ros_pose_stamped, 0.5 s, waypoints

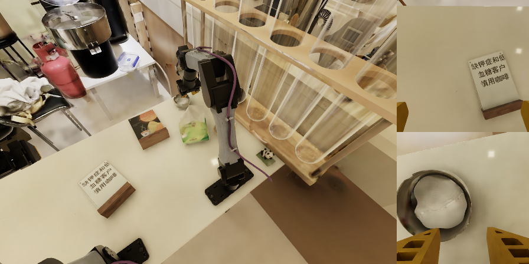R 448 -339 65, 23 -4 -97, -19 -98 -1, 37. L 281 271 300, 47 -2 -89, -1 -100 2, 93. Camera -123 4 705, 46 -33 -83, -58 -81 0
right_pose: {position: {x: 0.4476, y: -0.3387, z: 0.0650}, orientation: {x: 0.989, y: -0.095, z: 0.117, w: 0.008}}
right_gripper: {position: 0.0371}
left_pose: {position: {x: 0.2806, y: 0.2707, z: 0.3000}, orientation: {x: 0.971, y: -0.003, z: 0.240, w: 0.010}}
left_gripper: {position: 0.0930}

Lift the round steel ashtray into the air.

right_pose: {position: {x: 0.4615, y: -0.3433, z: 0.0204}, orientation: {x: 0.990, y: -0.092, z: 0.110, w: 0.013}}
right_gripper: {position: 0.0358}
